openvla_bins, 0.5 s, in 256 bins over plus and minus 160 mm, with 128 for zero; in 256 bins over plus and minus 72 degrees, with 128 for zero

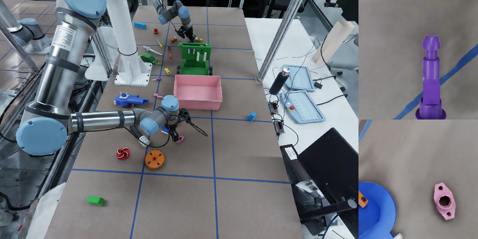R -48 82 1077, -3 50 86, 41 79 -45, 88. L 113 -710 1669, 27 34 90, -65 -62 43, 14. Camera 1012, 0 -57 -82

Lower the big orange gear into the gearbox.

63 190 87 124 126 124 255 128 128 128 128 128 128 0
